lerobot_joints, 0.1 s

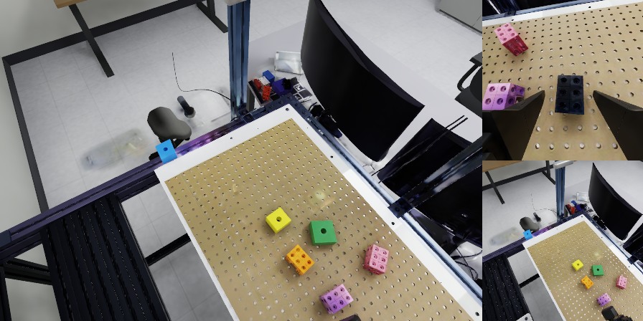R joints -34 104 55 -9 -22 -21, 375 -179 39, 62 3 -78, -8 -99 -10, 76. Camera 163 33 754, 27 43 -86, 84 -54 0
{"j1.pos": -34.4, "j2.pos": 103.7, "j3.pos": 55.1, "j4.pos": -9.3, "j5.pos": -22.0, "j6.pos": -21.2, "grip.pos": 89}

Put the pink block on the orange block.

{"j1.pos": -34.7, "j2.pos": 102.1, "j3.pos": 56.5, "j4.pos": -12.2, "j5.pos": -22.2, "j6.pos": -21.4, "grip.pos": 86}
